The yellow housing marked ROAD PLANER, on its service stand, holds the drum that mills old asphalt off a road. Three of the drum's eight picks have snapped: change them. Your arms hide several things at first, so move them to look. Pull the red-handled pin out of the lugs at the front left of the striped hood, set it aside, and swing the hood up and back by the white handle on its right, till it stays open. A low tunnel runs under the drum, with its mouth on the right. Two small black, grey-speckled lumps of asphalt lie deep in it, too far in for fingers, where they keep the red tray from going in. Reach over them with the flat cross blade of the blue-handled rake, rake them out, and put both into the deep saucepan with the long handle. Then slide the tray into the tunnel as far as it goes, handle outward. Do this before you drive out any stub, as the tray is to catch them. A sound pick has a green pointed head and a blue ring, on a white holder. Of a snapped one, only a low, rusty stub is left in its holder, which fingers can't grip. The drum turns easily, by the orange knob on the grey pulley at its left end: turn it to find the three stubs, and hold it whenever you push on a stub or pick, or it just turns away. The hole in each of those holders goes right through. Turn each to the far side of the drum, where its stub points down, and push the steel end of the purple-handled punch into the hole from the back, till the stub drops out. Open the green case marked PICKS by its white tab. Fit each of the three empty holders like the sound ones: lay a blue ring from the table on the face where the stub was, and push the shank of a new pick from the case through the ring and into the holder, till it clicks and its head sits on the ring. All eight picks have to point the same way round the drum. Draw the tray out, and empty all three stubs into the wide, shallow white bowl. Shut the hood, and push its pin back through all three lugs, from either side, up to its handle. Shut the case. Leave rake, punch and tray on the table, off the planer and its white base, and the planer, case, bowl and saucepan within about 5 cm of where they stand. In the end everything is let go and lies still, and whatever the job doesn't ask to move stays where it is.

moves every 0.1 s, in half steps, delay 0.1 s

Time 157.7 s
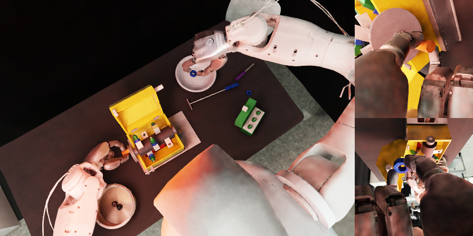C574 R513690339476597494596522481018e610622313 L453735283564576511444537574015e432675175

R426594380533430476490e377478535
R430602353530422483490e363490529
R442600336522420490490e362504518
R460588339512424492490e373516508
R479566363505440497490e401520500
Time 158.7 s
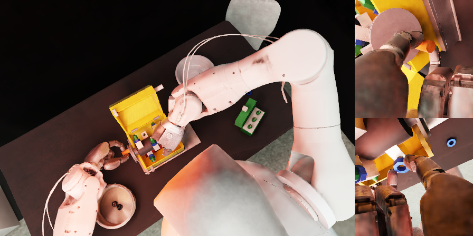C574 R495720290488599507575505566018e570622319 L453735283564576511444537574015e432675175

hold
R497506500
R496510502
R499510502
R500510500
R500506500502500501515e490492494
R500502500502500501515e491488495
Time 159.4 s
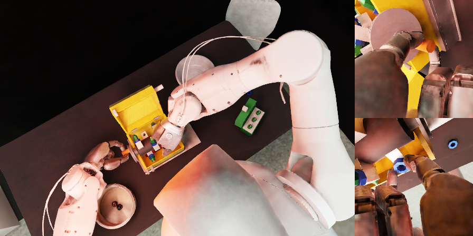C574 R495723290487599507575505566018e569623319 L453735283564576511444537574015e432675175

R500500500500500500513
hold
hold
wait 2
R500488500
R500476500
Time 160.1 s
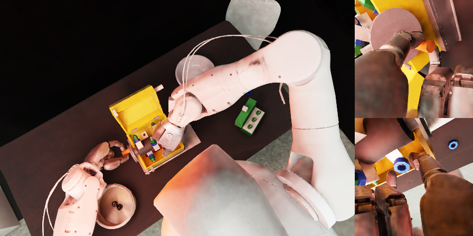C574 R495722290488599507575505566029e568621318 L453735283564576511444537574015e432675175

R500482500
R501482498
R501474498e499472489
R500482500e495474488
R498494499
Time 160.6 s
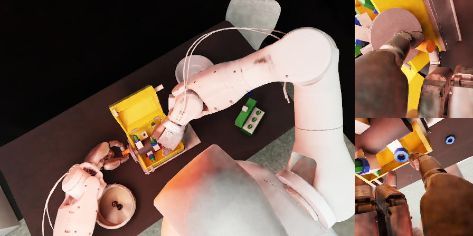C574 R495716290488599507575505566029e570617317 L453735283564576511444537574015e432675175

hold
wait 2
R501500498497502500500e503504503
R504502493492502504500e515518510
R507506485485502506500e531536519
R511508483479506509500e548552524
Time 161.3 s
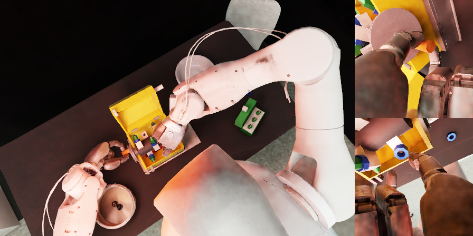C574 R496717288485599501576510565029e574621319 L453735283564576511444537574015e432675175

R517508486474508512500e565564526
R525508492473512514500e580572520
R536510501473516514500e594576509
R548514514474520515500e608578496
R562520526478524513500e616572480
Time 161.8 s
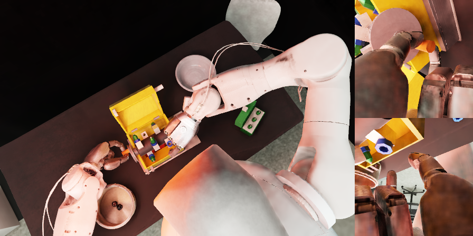C574 R504719287471594480580535549029e596638321 L453735283564576511444537574015e432675175

R577526536484526510500e620558465
R595532543488528505500e621542450
R613536545494528500500e616522436
R627538544501526496500e609502427
R637536542503526490500e596482424
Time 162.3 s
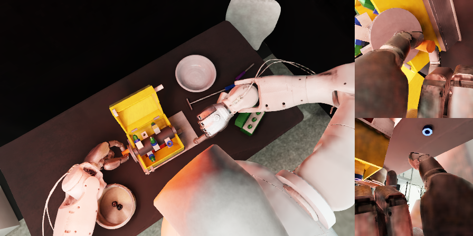C574 R531727298462590481587542525029e625647308 L453735283564576511444537574015e432675175

R642530536507522485500e580464423
R642522527510516482500e563452428
R632514520510512479500e547448438
R616506514510510479500e532446446
R597502509508506481500e520452457
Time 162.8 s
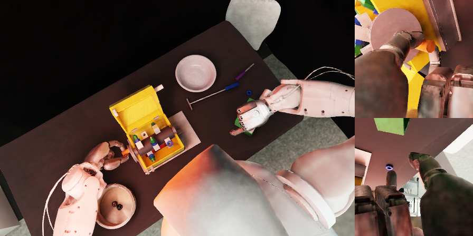C574 R566732305475597494596525514029e642638291 L453735283564576511444537574015e432675175

R571498505506502487500e512464471
R540498502504502493500e506478484
R516500500e502492494
R504500501
hold
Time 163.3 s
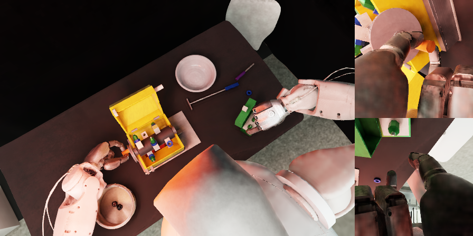C574 R576732306482598497597519513029e644632287 L453735283564576511444537574015e432675175

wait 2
R511520527501506493500e498514509
R529552577503516481500e490540528
R528554581501518480500e487542531
R509524539501508490500e491520516
R499504507
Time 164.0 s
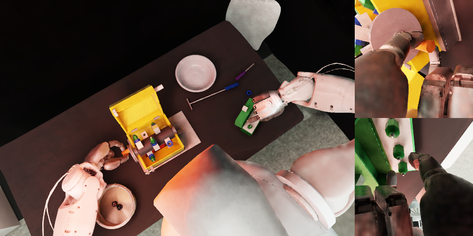C574 R581741319493600500600507504029e643638290 L453735283564576511444537574015e432675175

hold
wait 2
R501510498502500501495
R501518498502500501495
R501520498
R498518499
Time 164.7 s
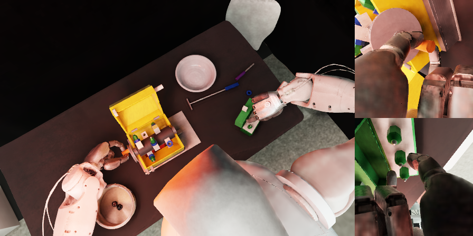C574 R581744319493600500600507504026e642639292 L453735283564576511444537574015e432675175

R498518499
R500516500
R500508500500500500474
R500502500500500500474
R500502500500500500488
